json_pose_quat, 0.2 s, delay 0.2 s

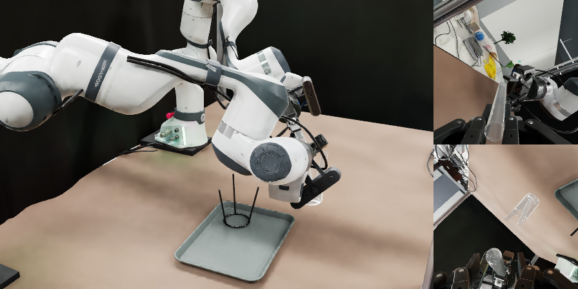R 656 -20 309, -10 93 -35, -69 -32 -65, 52. L 596 85 323, 53 -84 -15, -25 -32 92, 21. Camera 954 -1038 767, -43 82 -38, 88 47 0
{"right": {"position": [0.656, -0.020, 0.309], "rotation": [0.513, -0.773, 0.280, 0.249], "gripper": 0.052}, "left": {"position": [0.596, 0.085, 0.323], "rotation": [0.581, 0.754, 0.065, 0.300], "gripper": 0.021}}

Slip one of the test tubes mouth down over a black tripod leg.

{"right": {"position": [0.658, -0.010, 0.305], "rotation": [0.512, -0.774, 0.277, 0.251], "gripper": 0.012}, "left": {"rotation": [0.581, 0.754, 0.064, 0.300], "gripper": 0.000}}
